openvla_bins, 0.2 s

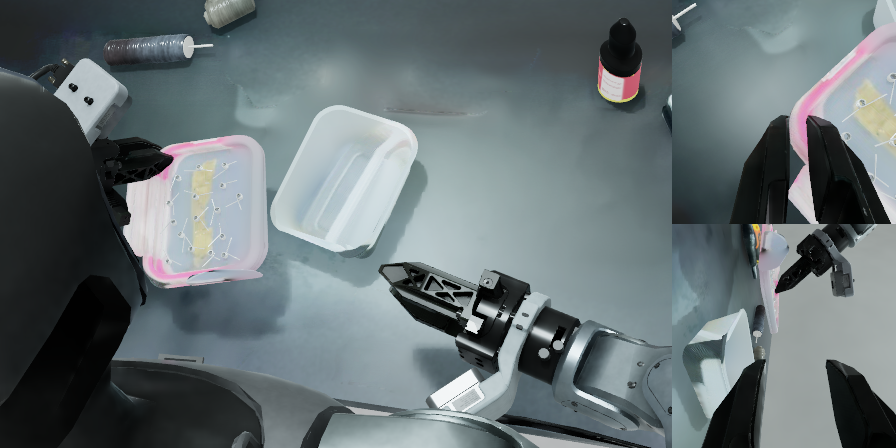R 47 43 635, -84 -34 42, -24 -46 -86, 33. L -159 -60 762, 62 -18 76, 70 57 -43, 10. Camera 715, -23 -36 -90

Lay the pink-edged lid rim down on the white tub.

126 127 129 128 128 128 98 147 126 119 132 140 153 0
